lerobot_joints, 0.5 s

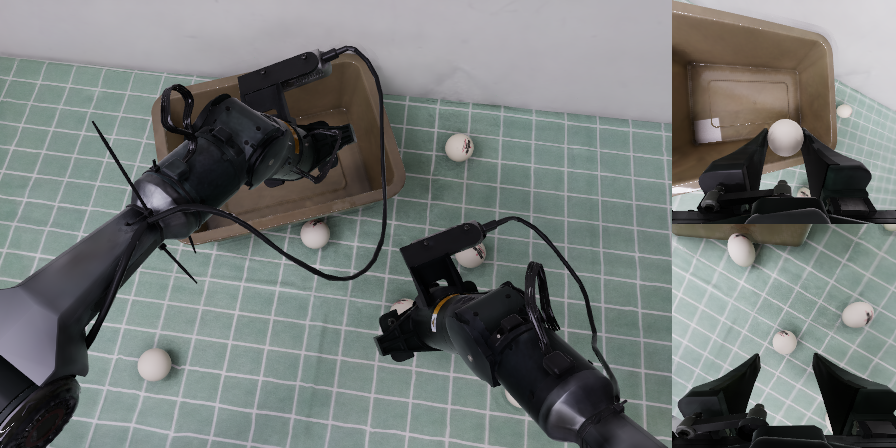R joints 36 99 -59 0 37 6, 300 -84 74, 22 17 -96, 50 -87 -3, 65. L joints -27 116 -97 3 46 -51, 465 74 135, 44 -15 -89, 30 -90 30, 39. Camera 131 -9 753, 37 6 -93, 13 -99 -1
{"right_j1.pos": 36.0, "right_j2.pos": 99.1, "right_j3.pos": -58.9, "right_j4.pos": -0.3, "right_j5.pos": 37.5, "right_j6.pos": 6.1, "right_grip.pos": 64, "left_j1.pos": -26.7, "left_j2.pos": 116.4, "left_j3.pos": -97.0, "left_j4.pos": 3.5, "left_j5.pos": 46.2, "left_j6.pos": -51.2, "left_grip.pos": 38}

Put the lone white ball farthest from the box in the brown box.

{"right_j1.pos": 36.9, "right_j2.pos": 108.0, "right_j3.pos": -57.2, "right_j4.pos": -2.0, "right_j5.pos": 27.5, "right_j6.pos": 8.9, "right_grip.pos": 53, "left_j1.pos": -18.2, "left_j2.pos": 124.2, "left_j3.pos": -100.8, "left_j4.pos": -2.4, "left_j5.pos": 42.3, "left_j6.pos": -39.6, "left_grip.pos": 34}
